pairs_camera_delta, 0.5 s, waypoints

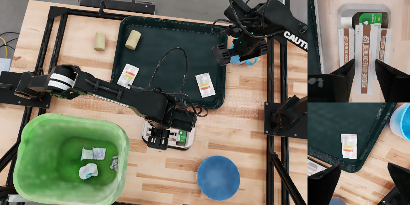R 269 -141 861, -12 35 93, 95 -24 22, 74. L 33 79 867, 13 27 95, -18 95 -25, 29. Camera 953, 1 -25 -97

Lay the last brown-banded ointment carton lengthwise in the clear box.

R: position x=+0 y=+0 z=+0 grip=+1 | L: position x=+1 y=+6 z=+24 rotation rx=+0.1 ry=-0.8 rz=+0.2 grip=-3
